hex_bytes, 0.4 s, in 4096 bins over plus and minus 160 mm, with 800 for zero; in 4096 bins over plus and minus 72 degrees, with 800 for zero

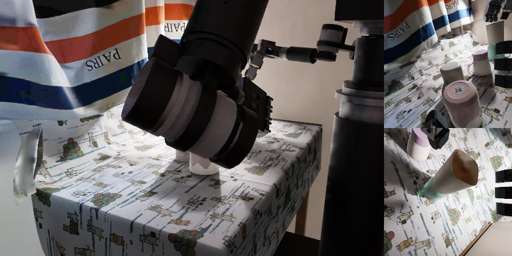R 190 165 1282, -28 95 -16, 8 -14 -99, 114, tips -110 -42 144, -160 -172 131, -135 -194 130, -108 -212 123. L 62 248 883, -80 29 52, 48 -20 85, 114, tips -109 42 144, -160 173 130, -135 195 129, -108 214 121. Camera 377, 0 26 96, 100 0 0

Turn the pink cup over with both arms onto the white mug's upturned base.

80080080080080080000080080080080080080080080080080080080078A7E991080080080000C800800800800800800800800800800800800
